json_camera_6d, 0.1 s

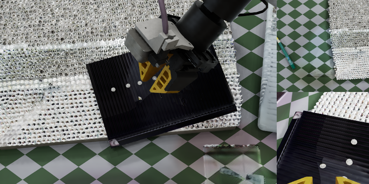R 22 -17 715, -59 68 43, -56 -73 39, 18. L -267 -88 472, 0 -9 100, 100 -2 0, 94. Camera 718, -1 -38 -93
{"right": {"position": [0.022, -0.017, 0.715], "rotation": [-0.576, 0.012, -0.817, -0.563, -0.731, 0.386], "gripper": 0.018}, "left": {"position": [-0.267, -0.088, 0.472], "rotation": [-0.022, -0.996, -0.088, 1.000, -0.022, 0.001], "gripper": 0.094}}

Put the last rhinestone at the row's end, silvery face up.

{"right": {"position": [0.018, -0.021, 0.705], "rotation": [-0.569, 0.127, -0.812, -0.619, -0.716, 0.322], "gripper": 0.018}, "left": {"position": [-0.267, -0.088, 0.472], "rotation": [-0.022, -0.996, -0.088, 1.000, -0.022, 0.001], "gripper": 0.094}}
